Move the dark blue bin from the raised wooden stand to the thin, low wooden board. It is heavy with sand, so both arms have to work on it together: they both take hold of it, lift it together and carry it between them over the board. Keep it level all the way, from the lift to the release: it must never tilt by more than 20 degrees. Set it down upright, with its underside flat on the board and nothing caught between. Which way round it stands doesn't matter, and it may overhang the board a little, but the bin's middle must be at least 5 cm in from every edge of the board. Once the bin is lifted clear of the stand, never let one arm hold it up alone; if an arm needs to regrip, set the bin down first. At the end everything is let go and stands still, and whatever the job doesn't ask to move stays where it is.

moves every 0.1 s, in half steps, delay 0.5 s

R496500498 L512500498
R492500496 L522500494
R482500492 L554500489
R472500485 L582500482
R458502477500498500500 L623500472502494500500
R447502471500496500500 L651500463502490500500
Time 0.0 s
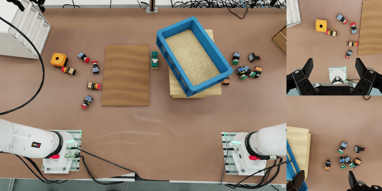C572 R631657407502600496599499512088e639594291 L380647394499599489600500493089e379592283

R441500465502494500500 L671500455504486500500
R439498459502494500500 L679500452506482498500
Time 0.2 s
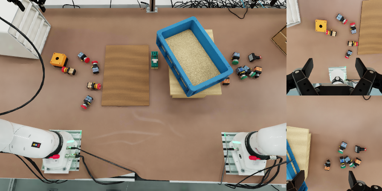C572 R631657407502600496599499512088e639594291 L381647394499599489600500492089e379592283

R439498455504492500500 L679502450508478496500
R441498455506490500500 L679504450508476496500
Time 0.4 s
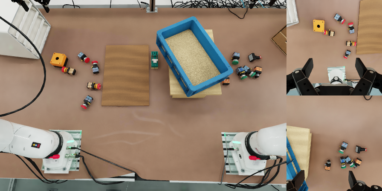C572 R629658407502600496599499513088e638594291 L387647393498599489600501492089e380592283

R441502455506490502500 L677506450508474496500
R443504453506488502500 L679508452506472494500
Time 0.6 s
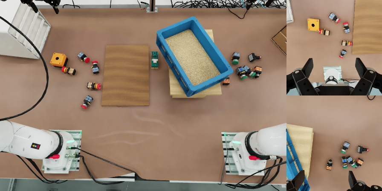C572 R625658406502600495599499515088e638594291 L398648391498599488600502494089e382592282

R443508453506486502500 L679510454506470494500
R443510455506486502500 L681512460506470494500
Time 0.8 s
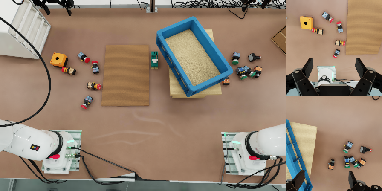C572 R620659404502600495598499518088e637593290 L412648388497599489600503498089e384592281

R443512455506484502500 L683518464506470494500
R445514455504484502500 L685520468504470496500
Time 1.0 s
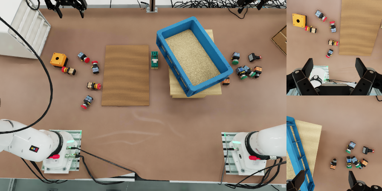C572 R616659402502600495598499521088e636593288 L426648385497600491600504503089e386592280

R447518457504482504500 L687522474504470496500
R447520459504482504500 L686522478504472498500
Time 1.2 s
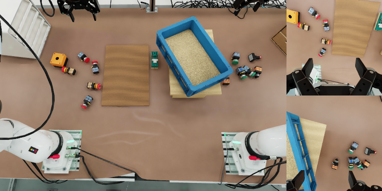C572 R611660400502600496597499524088e636592286 L439649381497600493599504510089e388592279

R449524459504484504500 L686526484506474500500
R449526459504484504500 L684530488508476502500
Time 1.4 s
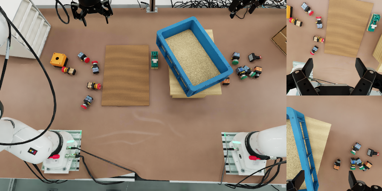C572 R607661397502600497596499528088e635592284 L452650377498600495599503517089e390592279

R453532459504486504500 L684538490508478502500
R455536461504488504500 L684544490508480500500
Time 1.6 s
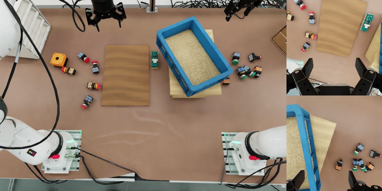C572 R602662395503600497595498531088e635591283 L466652373499600496597502524089e393593281

R461540463504490504500 L678554492506486500500
R465542465504494504500 L672560491506488500500
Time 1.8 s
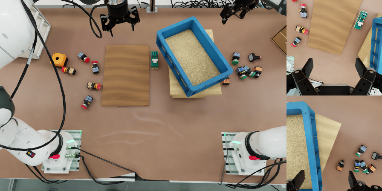C572 R598664393503600498594498535088e634591282 L480654370500600496595501530089e398595284

R473540469504496504500 L650566497504492500500
R479536472 L630568499504494500500
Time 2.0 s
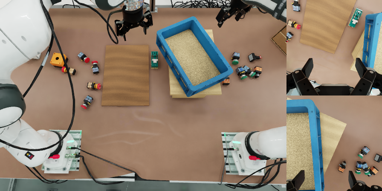C572 R594667391503600498592498539088e634591281 L493657367500600497593501536089e404598287

R484528476 L598562502
R488522478 L574554505
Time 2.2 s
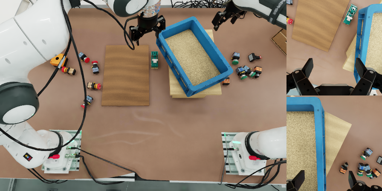C572 R591670390503600498591498541088e633591280 L506661364500600498592501539089e411602291

R490512482 L548536509
R492506484 L532522511
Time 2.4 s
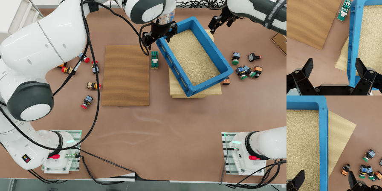C572 R588674388503600499590498543088e633591280 L518667362500600499591501541089e419608294

R492500484502504504500 L518504510504496500500
R494496486502504504500 L512494510504496500500
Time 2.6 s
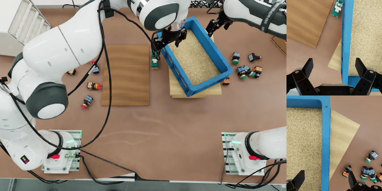C572 R587678388502600499590498544088e633591280 L528673360500600499591501542089e426615297

R494494486502504504500 L508490510506496500500
R492492488502504504500 L506490508506496500500
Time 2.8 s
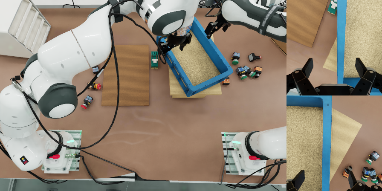C572 R586680387502600499589498545088e633591280 L533679360500600498591501542089e430620298

R492492488502504504500 L506492506504496500500
R492492488502504504500 L506492506
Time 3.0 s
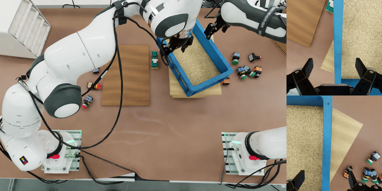C572 R586681387502600499589498545088e633591280 L535681360500600498591501542089e432622299

R494492486 L504494506
R496494488 L504496504
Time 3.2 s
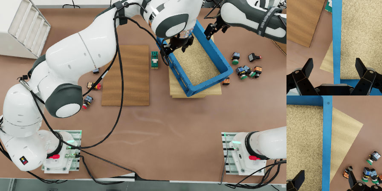C572 R586682387502600499589498545088e633591280 L535682360500600498591501542089e432623299

R500496492
R500498496
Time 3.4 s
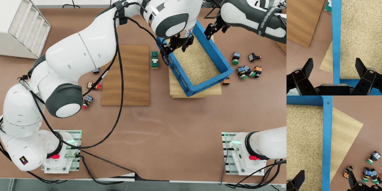C572 R586682387502600499589498545088e633591280 L535681360500600498591501542089e432623299

hold
L496502500
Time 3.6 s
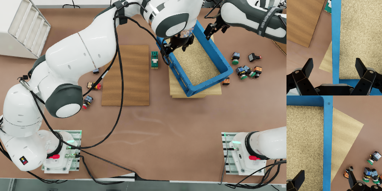C572 R585681386502600499590499544088e633590279 L536681361501600499590500543089e432623299

R500502504
R498502504
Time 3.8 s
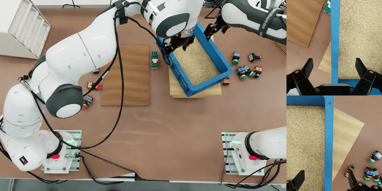C572 R585681385501600500590499544088e633590278 L536680361501600500590499543089e433623299

R498502504
R498502504
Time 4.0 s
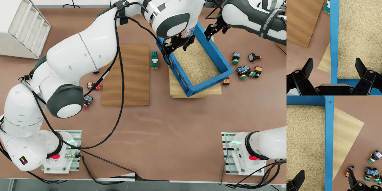C572 R585680385501600500590499543088e633590277 L536680361501600500590500543089e433624299

R498502504
R498502504
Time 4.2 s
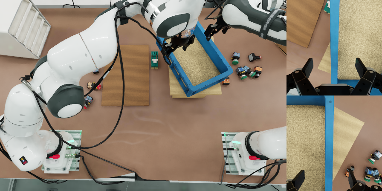C572 R585680385501600500590499543088e633590277 L536681361500600500590500544089e433624299

R498502504
R498502504
R498502504
R498502504
R500502504
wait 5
R500496502
hold
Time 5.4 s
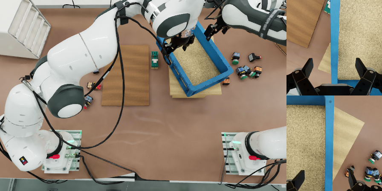C572 R585681385501600500590499543088e633590277 L536681361500600500590500544089e433624299

hold
hold
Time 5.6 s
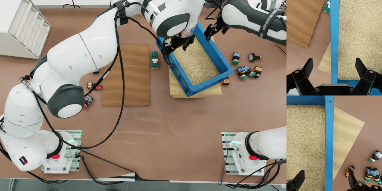C572 R585681385501600500590499543088e633590277 L536680361500600500590500544089e433624299

hold
hold
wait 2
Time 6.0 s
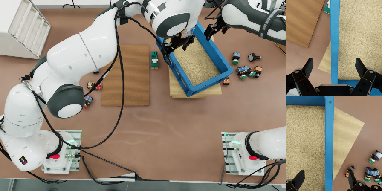C572 R585681385501600500590499543088e633590277 L536680361500600500590500544089e433624299

hold
hold
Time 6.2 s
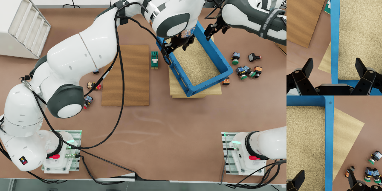C572 R585681385501600500590499543088e633590277 L536680361500600500590500544089e433624299

hold
R502510500 L502510504
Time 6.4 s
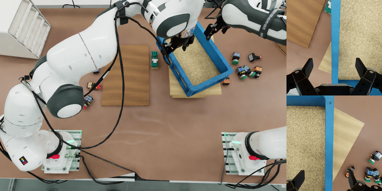C572 R585681385501600500590499543088e633590277 L536680361500600500590500544089e433624299

R502518502 L502518506
R502542502 L504542506
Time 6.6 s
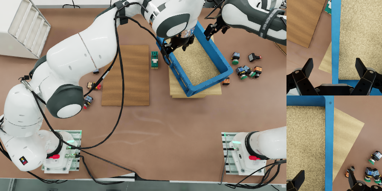C572 R585681385501600500590499543088e633590277 L536680361500600500590500544089e433623299

R502564504 L506562508
R502580504 L506576506
R504588502 L504580504
R506578498 L502570502
R506566496 L502556500
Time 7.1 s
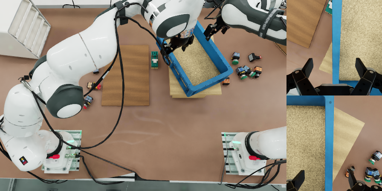C572 R585682385501600499590500543088e633590278 L535682361499600500590501544089e433623299

R508544496506500498460 L502536500500500496460
R508530496506500498460 L504522500500500496460
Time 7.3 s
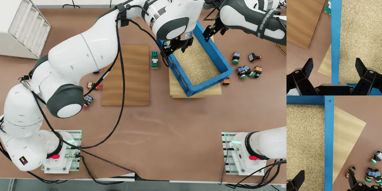C572 R585685386500600499590500543088e633591280 L536686361499600500590501544089e433623299

R508518494506500498460 L504508500500500496460
R510510494506500498460 L504500502500500496460
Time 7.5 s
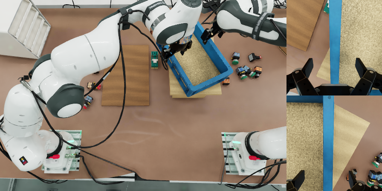C572 R584692386500600498590501543088e632591282 L536693362499600500590501543089e433623299

R510508494506500498460 L504496502500500496460
R508506494506500498460 L506496502500500496460
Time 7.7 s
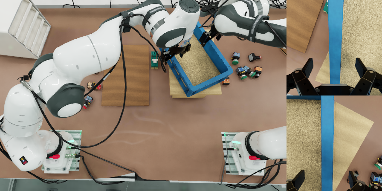C572 R584696386500600497590501543088e632592284 L536697362498600500590501543089e432623299

R510506494506500498464 L506498502500500496461
R508506494504500498478 L500500500498500500477
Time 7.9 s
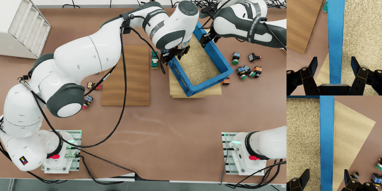C572 R584698386500600498590501543065e632592284 L535699362498600500590501543066e432623299

R508506494504500498478 L498500498498500500478
R508506494504500498478 L498500498498500500478
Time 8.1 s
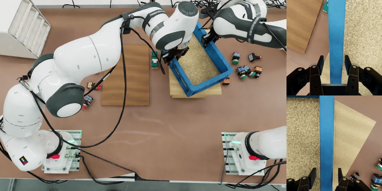C572 R584699386499600498590501543042e632592284 L535700361498600500590501543043e432623299

R508498494 L498492498498500500478
R508490494 L498484498
